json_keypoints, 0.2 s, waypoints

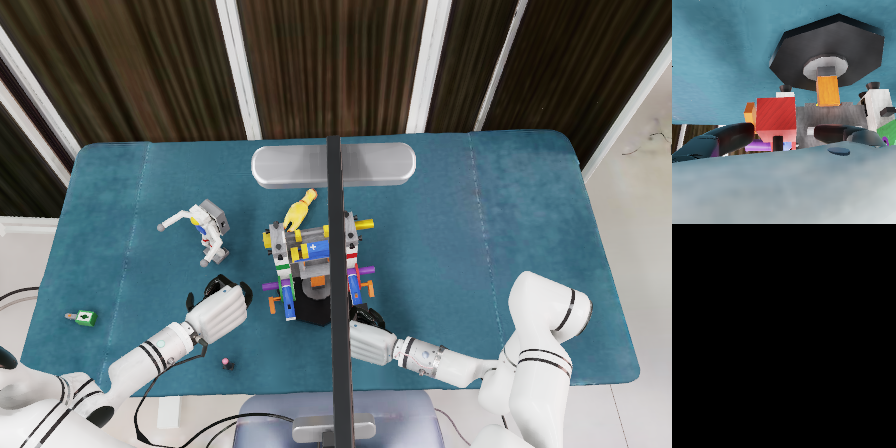R 345 -62 167, 73 4 -69, -5 100 0, 48, tips -11 92 128, -26 130 150, -24 69 86, -40 74 74, -55 78 62. L 375 211 261, 75 24 -62, 24 -97 -8, 89, tips -10 73 140, 1 151 151, 10 72 83, 28 75 80, 45 79 71. Camera -43 0 1238, 49 -2 -87, -6 -100 -1
{"right": {"points": [257.8, -66.3, 249.1, 346.7, -95.4, 166.6, 343.2, -27.7, 166.9], "thumb": [-11.4, 92.3, 127.6], "index": [-25.7, 130.1, 149.9], "middle": [-23.9, 68.8, 85.9], "ring": [-39.5, 74.4, 73.5], "little": [-55.4, 77.6, 62.1]}, "left": {"points": [284.8, 182.0, 335.2, 387.8, 157.9, 256.4, 361.6, 263.4, 265.5], "thumb": [-10.2, 72.9, 139.9], "index": [1.0, 151.2, 150.6], "middle": [10.2, 72.4, 83.3], "ring": [28.4, 75.3, 79.8], "little": [45.0, 79.3, 70.7]}}

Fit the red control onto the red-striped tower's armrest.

{"right": {"points": [245.8, -66.4, 260.3, 334.3, -99.1, 177.2, 330.6, -24.5, 177.4], "thumb": [-11.2, 93.1, 126.8], "index": [-25.8, 130.0, 149.9]}, "left": {"points": [273.3, 155.4, 333.6, 377.7, 111.2, 259.3, 354.6, 235.0, 259.9], "thumb": [-10.0, 68.6, 141.8], "index": [0.5, 155.9, 149.5]}}
